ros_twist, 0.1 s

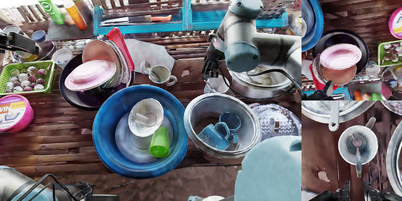R 518 -185 156, 3 12 -99, -100 -2 -3, 28. L 377 359 415, 46 0 -89, 2 100 1, 88. Camera 66 -17 768, 46 6 -89, 8 -100 -3

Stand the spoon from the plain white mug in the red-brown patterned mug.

right_twist: {linear: {x: 0.003, y: 0.006, z: 0.001}, angular: {x: 0.03, y: 0.01, z: -0.02}}
right_gripper: {position: 0.028}
left_twist: {linear: {x: 0.000, y: 0.000, z: 0.000}, angular: {x: 0.00, y: 0.00, z: 0.00}}
left_gripper: {position: 0.088}
